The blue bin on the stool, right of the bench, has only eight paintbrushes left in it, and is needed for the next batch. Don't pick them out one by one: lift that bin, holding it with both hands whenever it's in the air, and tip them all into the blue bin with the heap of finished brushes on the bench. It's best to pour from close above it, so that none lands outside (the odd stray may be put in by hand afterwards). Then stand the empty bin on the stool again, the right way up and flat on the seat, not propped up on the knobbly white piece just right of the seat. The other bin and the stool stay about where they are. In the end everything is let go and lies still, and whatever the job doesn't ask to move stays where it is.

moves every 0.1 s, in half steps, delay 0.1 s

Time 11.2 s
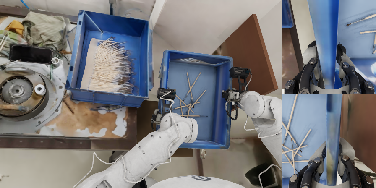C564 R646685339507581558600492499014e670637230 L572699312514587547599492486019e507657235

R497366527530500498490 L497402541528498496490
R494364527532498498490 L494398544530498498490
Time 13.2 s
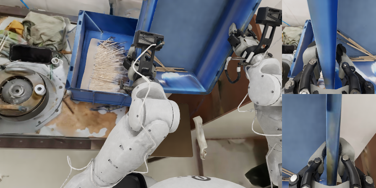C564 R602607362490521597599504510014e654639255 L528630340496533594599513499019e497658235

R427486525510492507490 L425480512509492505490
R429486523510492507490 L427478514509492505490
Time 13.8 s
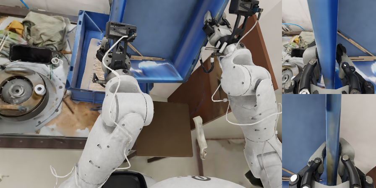C564 R581608370481513597598509517013e639643262 L507627344487526596598519508019e492659232

R429494526509494508490 L427484516507494507490
R431496526509492508490 L428484515507494507490
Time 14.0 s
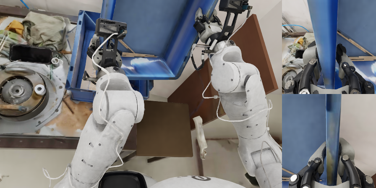C564 R574608373479511597597511519013e634643264 L500626345485525596597521510019e489659232

R433498530509494508490 L431486518509494508490
R435502532507496510490 L430486522507494510490
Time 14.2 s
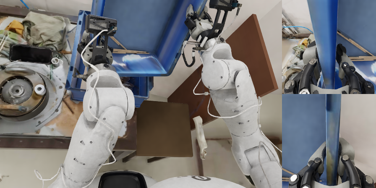C564 R567609375477508597597513522013e629644265 L494626347483523596597523512019e486659231

R435504532506496508490 L431486523507494510490
R439504533507496512490 L432482529509496511490
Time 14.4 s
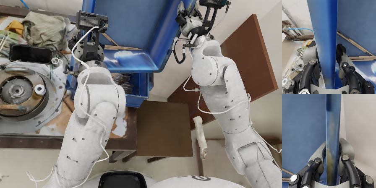C564 R560611379475506597596516523013e623644266 L487626349480521596596526514019e483659232

R439506536509496514490 L429478535509496514490
R440510534509498514490 L432478535509496514490
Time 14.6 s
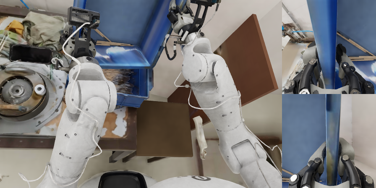C564 R554612382474503597595519525013e618644267 L481625352479518596594530515019e480658232

R443506532515500517490 L435474537516498518490
R444500530522500521490 L435468540523500519490
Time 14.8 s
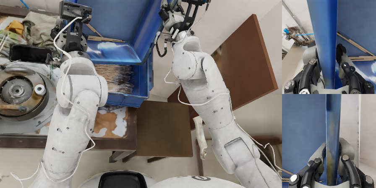C564 R549614386474498596594523526013e612645267 L475624356477514596592534517019e477657233

R455502524519500518490 L446474531520500516490
R465502514522502518490 L456476527525502518490
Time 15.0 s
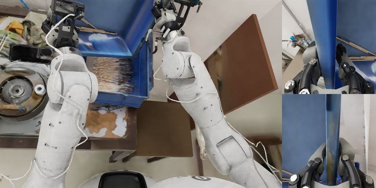C564 R543615389474489596592527528013e606645266 L469622360477505597590539519019e473656233

R471494508532504519490 L460468525535504519490
R477494498535506519490 L467472521537504516490
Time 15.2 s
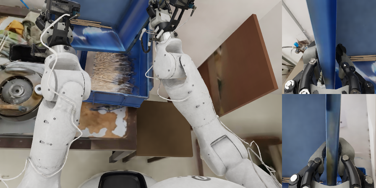C564 R541614391476478595591530530013e601644266 L465620363479494597588542522019e471656233

R487496491534508516490 L475478515537506513490
R498490479536510514490 L486478509539508512490
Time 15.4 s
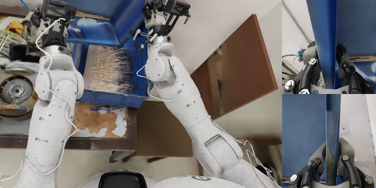C564 R539614390480465592589532531013e596644265 L463618365481481596586544525019e469656232

R502488472536510512490 L492478503539508512490
R509486464534510510490 L498476496537510510490
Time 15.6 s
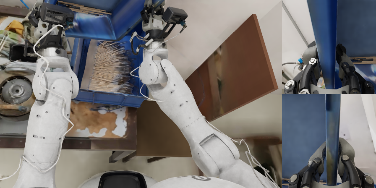C564 R539613388485453587589532532013e593643265 L462617366486467593585544528019e469655232

R509486462530510509490 L500474492533508509490
R508488469524508506490 L500474492526506505490
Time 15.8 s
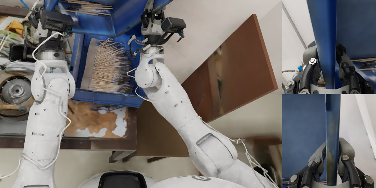C564 R541612384490443581589531533013e591642264 L463616366491456589585544530018e469655233

R505490474519506506490e496486510 L498476493520504505490
R503488476514506505490e499488510 L497478492517504502490
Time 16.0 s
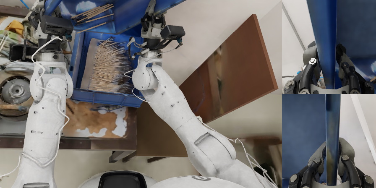C564 R542612381494437577589531532013e590641265 L463615365495450586584544531018e469655234

R501486479513504501490 L497478492516502501490
R501490484511504502490 L497478492514502502490
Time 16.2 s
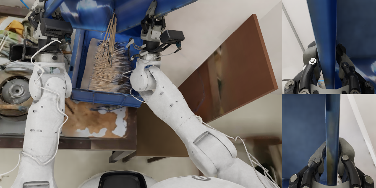C564 R542611379496433575590531532013e590640265 L463615365497446584585544531018e469655234

R501492487511504502490 L497480492511502502490
R500490486509502503490 L496480493511502502490
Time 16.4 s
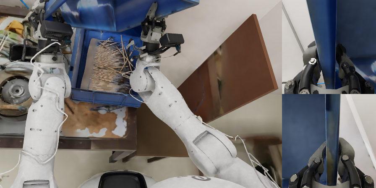C564 R543611378498431572590530532013e589640266 L464614364498443582584544531018e469655235

R502490486509502503490 L498478493513502501490
R502490486509504503490 L498478493513502501490
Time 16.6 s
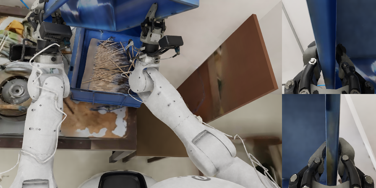C564 R543611377499429570590530532013e588639266 L464614364500441581584544532018e469655235

R500492492506502503490 L497482494508500500490
R498492496 L496482496
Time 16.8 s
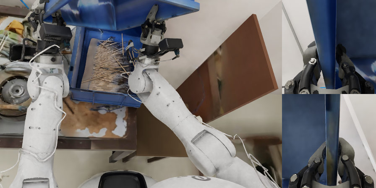C564 R543611375500427569590530532013e588639266 L464614364501440580584543532018e469654236

R500492497 L496482496
R500490497 L496482496
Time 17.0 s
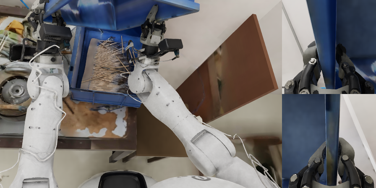C564 R543611375500427569590530532013e587638266 L464614364501439580584543532018e469654236

R499490499 L496482496
R499492499 L496484496
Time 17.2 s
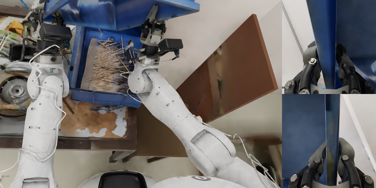C564 R543610375500427568590530532013e587638266 L464613364501439579584543532018e469654236

R499496499 L496488496
L497492497
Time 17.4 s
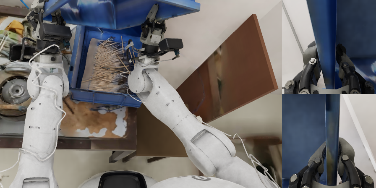C564 R543610375500427568590530532013e587638266 L464612364501438579584543532019e469654236

L499494499
L499496499
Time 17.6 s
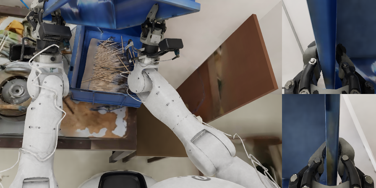C564 R543609375500426568590530532013e587638266 L464612364501438579584542533019e469654236

L499496499
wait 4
R525496499496504496490 L523502502497502497490
R547492497493504493490 L545506504494504495490
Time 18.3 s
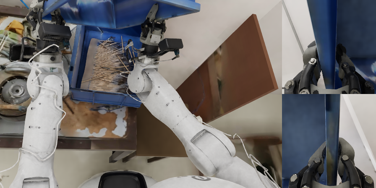C564 R543609375500427568590530532013e588639266 L464612364500438579585542533019e470655236

R570492492494506492490 L568512506491506492490
R576492492493506490490 L575516508490506490490
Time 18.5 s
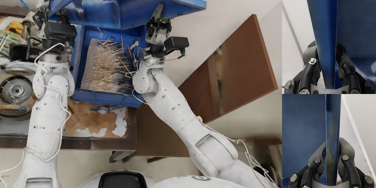C564 R548608375499429570591528530013e594644263 L469612364500440580586541531019e471655236

R575488491493506490490 L575516508490506490490
R575488491491506489490 L575516505490506490490
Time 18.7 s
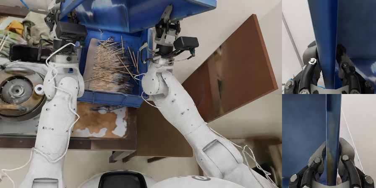C564 R556607374498431572593526527013e602649261 L476613365499443582588538528019e475656236

R573488489490506490490 L575518505490508490490
R573488489490506490490 L575518505490508490490
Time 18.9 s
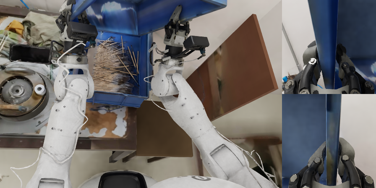C564 R563606374497434575594524524013e609652258 L483614366499446584590536525019e478657236

R572488491490506490490 L575518505488506492490
R575486491490508490490 L579518503487506491490
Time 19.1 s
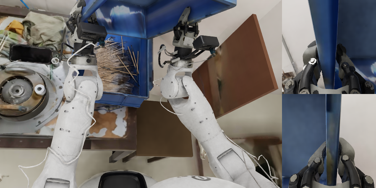C564 R569605373496438578595522522013e616654256 L490616366499449586592534522019e481657236

R573484489491508489490 L577518503487508491490
R573484489490508490490 L578518502486508492490
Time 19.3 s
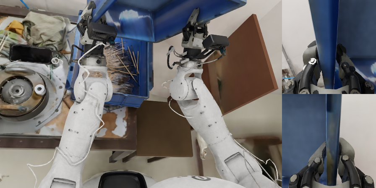C564 R576605372496441581596519519013e622654254 L497617367498453588593531519019e484658236

R573486489490508490490 L579520500486508492490
R573484489490508490490 L578518499487508493490
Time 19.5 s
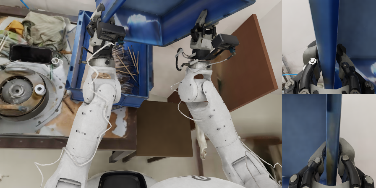C564 R582604371496446584597517516013e628655252 L504619367499457590595529515019e487658236

R572486491490508490490 L579522500487508493490
R573488489488508492490 L581522499484508493490
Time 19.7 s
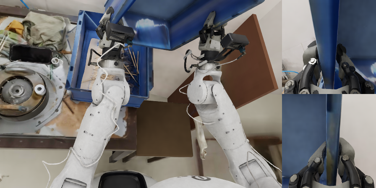C564 R589604371496450586598514513013e634654250 L511621367499462592596527512019e491658236

R572490491487508491490 L579522498484508493490
R570490489487508491490 L578524496484508493490
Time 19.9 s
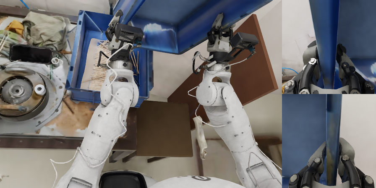C564 R596604370497455589599512510013e640653248 L518623367500467594597524508019e494658236

R570492489486508492490 L579524495484508493490
R568496489486508492490 L576526495483508495490
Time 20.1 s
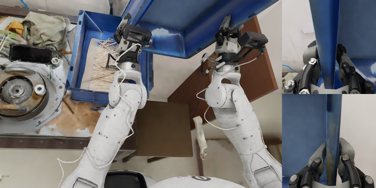C564 R602604369498460592599510507013e645651246 L525625367502472596598522504019e498658236

R568498489486508492490 L576528492483510495490
R569502488486508492490 L576532489481510496490
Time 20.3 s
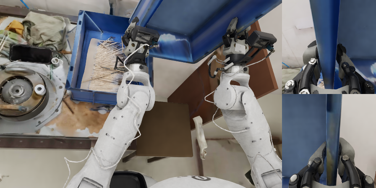C564 R608605368499466594600508504013e650649244 L531627366503478598598519501019e501658236

R566502488484508493490 L573532489481508496490
R566506488483508492490 L573536486480508498490
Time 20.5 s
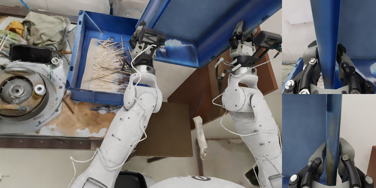C564 R614606367500472596600506501013e655647241 L538630366506485599599517497018e504657236

R565508487483508492490 L572538485479510496490e507496510
R562512487483508492490 L569540485479510496490e500496514
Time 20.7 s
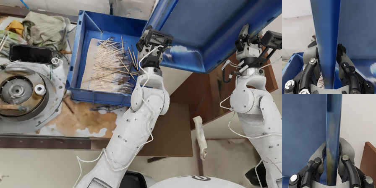C564 R620608366502479598600504499013e659645239 L544634364508492599599514493018e506657236

R560516488481508494490 L567540484479510499490
R562518487480508495490 L567544478479508499490
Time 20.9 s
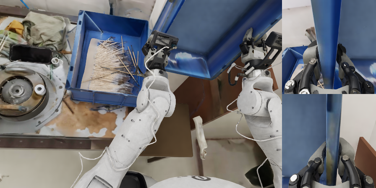C564 R626611365504487599600502496013e663642237 L550637363511500599599512489018e506656237

R559520487480508495490 L564544478479508499490
R553528487479508494490 L559550476476508499490e499496513
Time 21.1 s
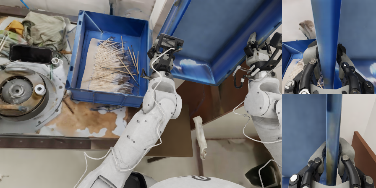C564 R631614363506495600600501494013e667639234 L556641361513508599599510486018e508656238

R549536486477508495490 L553556473475508501490e492496517
R546534486479508496490e515486481 L550552473477508504490
